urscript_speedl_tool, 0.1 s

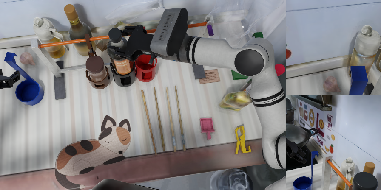R -63 572 335, -83 42 36, 35 -10 93, 40. L -408 706 299, 7 72 69, 100 -1 -9, 47. Camera 892, 0 95 31, 100 0 0

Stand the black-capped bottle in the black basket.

speedl(in_tool([-0.028, 0.010, 0.017, 0.00, -0.02, 0.03]), a=5) # right
rq_move(255) # right
speedl(in_tool([0.000, 0.000, 0.000, 0.00, 0.00, 0.00]), a=5) # left
rq_move(67) # left
